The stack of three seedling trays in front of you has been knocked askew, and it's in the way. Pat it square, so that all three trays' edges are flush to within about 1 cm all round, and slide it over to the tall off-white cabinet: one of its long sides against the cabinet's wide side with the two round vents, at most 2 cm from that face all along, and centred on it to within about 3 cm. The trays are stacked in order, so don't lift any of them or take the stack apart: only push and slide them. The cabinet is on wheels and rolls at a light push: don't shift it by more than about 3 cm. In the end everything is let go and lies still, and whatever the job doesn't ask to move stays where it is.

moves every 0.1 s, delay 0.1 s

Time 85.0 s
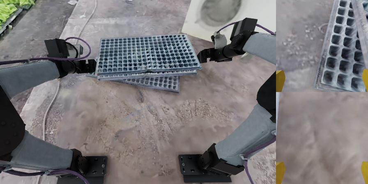C562 R598612364497584555600498508092 L429611354499571570600498503092

R459499497497488517500 L534478498506507494500
R458500497497488517500 L533478498506507494500
R458500496497488517500 L533478498505507494500
R458500496497488517500 L534478498506508494500
R458500496498488517500 L533478498506508494500
R457492495500488516500 L532479499505509494500
R455484493501489515500 L530480499505510494500
R452484492501490514500 L528482500504510493500
R450484491502491513500 L526485502503511493500
R451483492502491513500 L525486502503511493500
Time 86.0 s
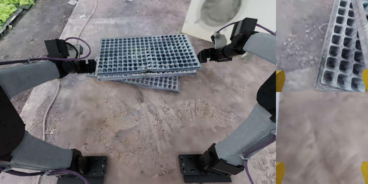C562 R597612363497584554600499508092 L428611354500571570600498503092

R453482495503490512500 L525487503502510493500
R469489498501491511500 L517490503501507495500
R484497498499493510500 L508493502500504496500
R489499499498494510500 L504495501500503497500
R503500498498496509500 L490494500500499501500
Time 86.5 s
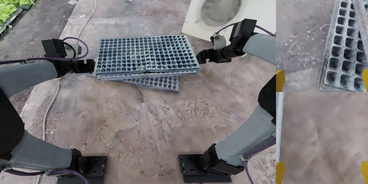C562 R596612362496584554600500508092 L427611354502571570600496501092

R518501497499498508500 L476493500500494505500
R517510498500499509500 L480502499501493502500
R512518498501499509500 L484510498501492499500
R502526501502498511500 L493521498501494496500
R494531505504497513500 L499529497501495493500
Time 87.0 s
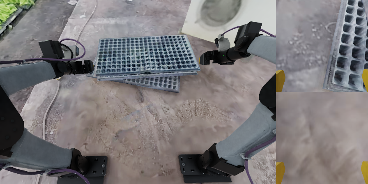C562 R601616362493585553600505506093 L424614354500572570600496504092

R494528505504496513500 L500525498501495493500
R497522504504497512500 L500516500503495494500
R493497506506498506500 L504492504507495498500
R488477507508498502500 L507475506509495501500
R477476505507496504500 L517472506508499501500
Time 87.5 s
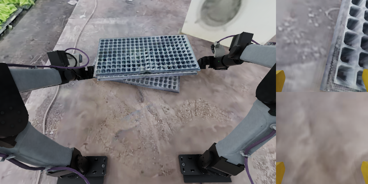C562 R600625362487584553599512506093 L425623353503572569599489507092

R468476504506494506500 L524471504508501500500
R461476502506491508500 L529472502507504497500
R457478501505489511500 L531474500507506495500
R458480499504489512500 L531483503504509494500
R457480497504490512500 L530489505502511493500
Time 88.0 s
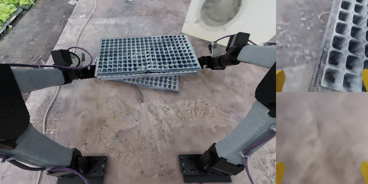C562 R596624363486583554599511507093 L429622354504571570599490505092

R453480491504491512500 L526493507501513493500
R449481485503493512500 L522496510500514492500
R443482477503496512500 L517496515499516491500
R440481474504498511500 L516496518499518491500
R437482471504500511500 L515496520498520492500
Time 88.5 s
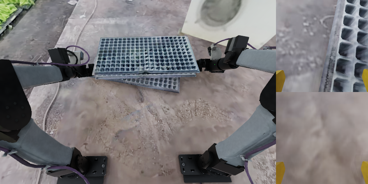C562 R592624355490583555599511502092 L424622359508571570599490499092

R438482472504500511500 L517497519498521492500
R440482475505501512500 L520498516497521491500
R445482479506500512500 L524500512496520491500
R450482485507499512500 L528501506495518490500
R455481490507498512500 L531501502494517490500
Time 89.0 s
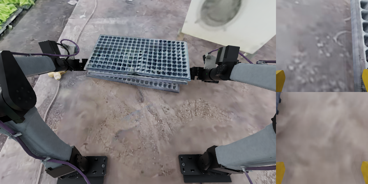C562 R582624342497583555599510490092 L416622369516570570599491486092

R458481494507497511500 L532502499494515490500
R459481496507496511500 L532502498494514490500
R461481498507495511500 L531502496493513490500
R462481500508494511500 L532502496493512490500
R463481501508493511500 L532502495493511490500
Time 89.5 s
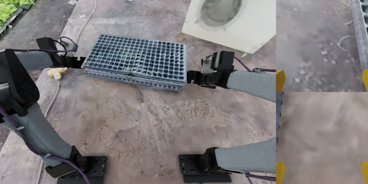C562 R578624336500583556598510484092 L414622373521570568597491479092

R464481502508493510500 L532503494493511490500
R464481502508493510500 L531502494494510489500
R466481504508493510500 L532502493494509489500
R469481506508492510500 L533502491494509490500
R470481508508491510500 L534502491493509490500
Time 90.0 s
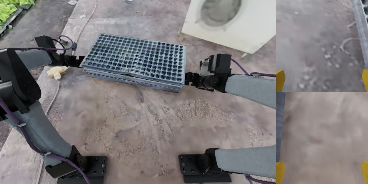C562 R576624334502583556598511481092 L413622374524569568597491476092

R471481509508491510500 L534502491493508490500
R471480509508491510500 L534502490493508490500
R471480509508491510500 L534502490494508490500
R471480509508491510500 L534502490494508490500
R471480509508491510500 L534502490494508490500
R471480509508491510500 L534502490494508490500
R471480509508490510500 L534502490494508490500
R471480509508490510500 L534502490494508490500
R471480509508490510500 L534497487495508490500
R471480509508490510500 L534492484495508491500
R471480509508490510500 L534488484497508491500
R471480509508490510500 L533483484498508492500
R480481508508491509500 L522492487496505493500
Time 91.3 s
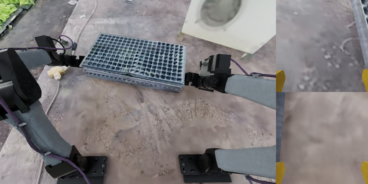C562 R576624334502583556597511480092 L413622375524569568596490475092

R489482506507492507500 L510501491494503494500
R499484504506495505500 L496499493495500496500
R509486502506498502500 L482497495497497498500
R511486502505499500500 L479496497498496499500
R509502498502499500500 L484490497503496500470
